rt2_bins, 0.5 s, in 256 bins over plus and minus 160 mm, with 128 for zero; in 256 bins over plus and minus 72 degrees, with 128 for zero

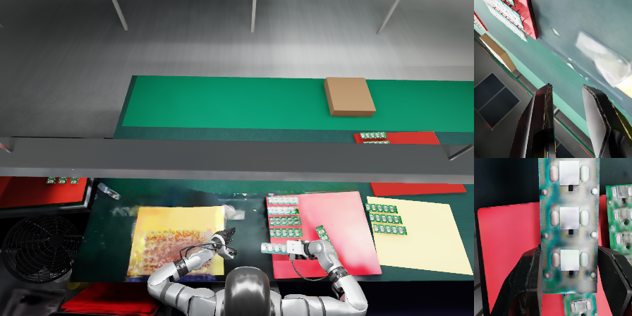R 201 -191 100, 7 49 -87, 100 -5 5, 41. L 277 66 113, 63 -53 -57, -1 73 -69, 23. Camera 57 43 1172, 48 1 -88, 3 -100 1

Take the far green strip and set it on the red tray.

0 98 85 92 121 134 137 158 115 136 99 163 172 118 168
